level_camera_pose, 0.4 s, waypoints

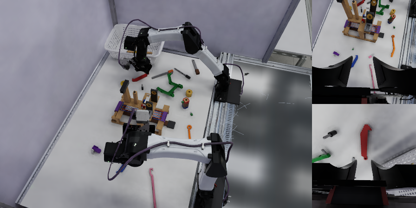R -74 1023 959, -14 99 -10, -55 0 84, 42. L -68 818 417, 2 51 86, 100 4 -5, 61. Camera 1074, -1 82 57, 100 1 0
R481756490486599490445500584042 L483704354502551586600504495061

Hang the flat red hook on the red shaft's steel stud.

R480765488486599490445500584041 L483704354502551586600504495060
